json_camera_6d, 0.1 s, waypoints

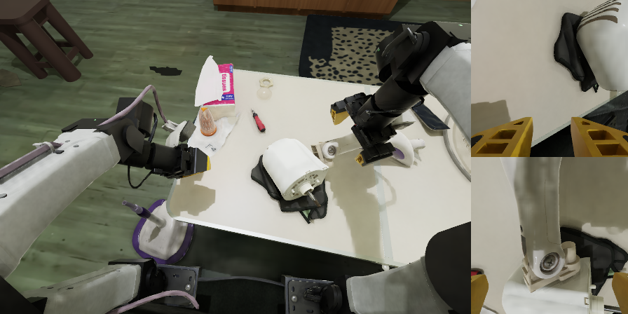R 269 -44 474, 2 37 93, 30 88 -36, 94. L -81 26 499, 72 22 66, 69 -23 -68, 27. Camera 573, -2 -45 -89
{"right": {"position": [0.269, -0.044, 0.474], "rotation": [0.954, -0.286, 0.094, 0.300, 0.883, -0.360], "gripper": 0.094}, "left": {"position": [-0.081, 0.026, 0.499], "rotation": [-0.004, -0.949, 0.316, 0.693, -0.230, -0.683], "gripper": 0.027}}

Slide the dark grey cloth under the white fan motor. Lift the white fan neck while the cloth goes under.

{"right": {"position": [0.270, -0.056, 0.460], "rotation": [0.952, -0.299, 0.070, 0.306, 0.897, -0.319], "gripper": 0.094}, "left": {"position": [-0.081, 0.026, 0.499], "rotation": [-0.007, -0.949, 0.315, 0.700, -0.229, -0.676], "gripper": 0.028}}
